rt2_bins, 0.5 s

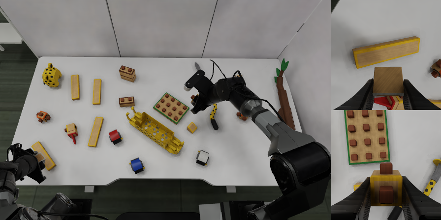R 385 -127 149, 29 27 -92, 75 -66 4, 31. L 167 433 98, 42 16 -90, 67 61 42, 31. Camera 4 -2 856, 43 -1 -90, 2 -100 2

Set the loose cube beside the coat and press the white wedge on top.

0 120 174 129 128 127 152 255 128 128 128 128 128 128 255
